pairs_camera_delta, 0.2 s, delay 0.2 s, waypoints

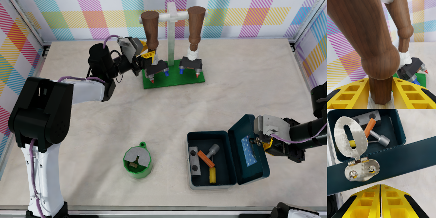R 276 100 574, -46 35 81, 22 -84 49, 0. L -48 -207 739, 83 -50 24, 55 81 -22, 29. Camera 701, -2 -49 -87

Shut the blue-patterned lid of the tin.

R: position x=-56 y=-11 z=-20 rotation rx=+0.6 ry=+0.4 rz=+0.0 | L: position x=-5 y=-11 z=-17 rotation rx=+2.5 ry=-0.8 rz=-2.0 grip=+15
